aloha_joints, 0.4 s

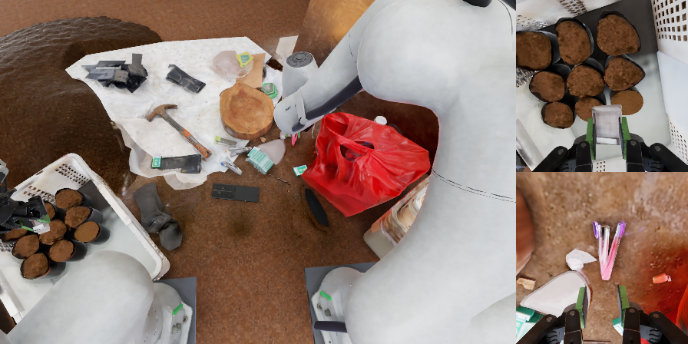R joints -2 47 6 -114 -28 155 43, 556 -196 73, -3 -13 -99, -23 -96 13, 38. L joints 50 4 0 -160 -2 164 28, 240 537 220, 2 0 -100, 44 -90 1, 30. Camera 69 15 883, 38 -7 -92, -8 -100 5
[0.881, 0.065, 0.007, -2.790, -0.034, 2.860, 0.486, 0.34, -0.031, 0.814, 0.108, -1.991, -0.496, 2.704, 0.756, 0.44]

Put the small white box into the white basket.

[0.940, 0.426, 0.003, -2.631, -0.062, 3.047, 0.580, 0.34, -0.016, 0.798, 0.097, -1.998, -0.484, 2.689, 0.762, 0.44]
